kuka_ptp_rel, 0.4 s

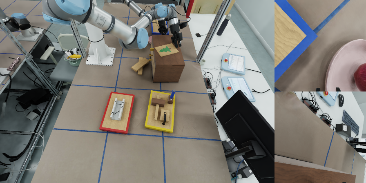R joints 42 -12 50 -117 77 30, 719 -115 252, 30 -66 -68, 27 -63 73, 50. L joints -51 -119 -69 -147 -117 -111, 657 312 62, 32 -32 -89, 64 -62 46, 30. Camera 415 -1131 1006, -2 57 -82, 100 5 1

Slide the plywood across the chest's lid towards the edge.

R: PTP_REL {A1 -0.48, A2 -1.93, A3 3.86, A4 -2.04, A5 -0.10, A6 0.48}
R: GRIP(49.9)
